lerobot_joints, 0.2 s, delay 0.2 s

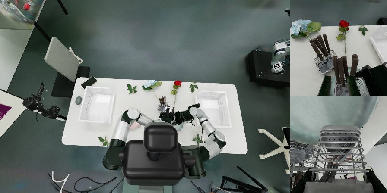R joints -34 -57 33 -78 -105 66 14, 305 -215 141, -9 66 -75, -96 15 25, 78. L joints -95 11 -93 -99 17 85 -26, 337 -148 254, 72 -26 -64, -23 -96 13, 25. Camera 49 44 1434, 35 0 -94, 1 -100 0
{"right_j1.pos": -34.4, "right_j2.pos": -57.4, "right_j3.pos": 33.3, "right_j4.pos": -78.2, "right_j5.pos": -104.8, "right_j6.pos": 66.2, "right_j7.pos": 14.5, "right_grip.pos": 90, "left_j1.pos": -94.8, "left_j2.pos": 11.4, "left_j3.pos": -92.7, "left_j4.pos": -99.3, "left_j5.pos": 16.8, "left_j6.pos": 85.2, "left_j7.pos": -25.6, "left_grip.pos": 30}

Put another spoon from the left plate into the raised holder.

{"right_j1.pos": -34.4, "right_j2.pos": -57.4, "right_j3.pos": 33.3, "right_j4.pos": -78.2, "right_j5.pos": -104.8, "right_j6.pos": 66.2, "right_j7.pos": 14.5, "right_grip.pos": 42, "left_j1.pos": -85.9, "left_j2.pos": 13.5, "left_j3.pos": -82.3, "left_j4.pos": -103.2, "left_j5.pos": 28.3, "left_j6.pos": 108.8, "left_j7.pos": -39.7, "left_grip.pos": 30}
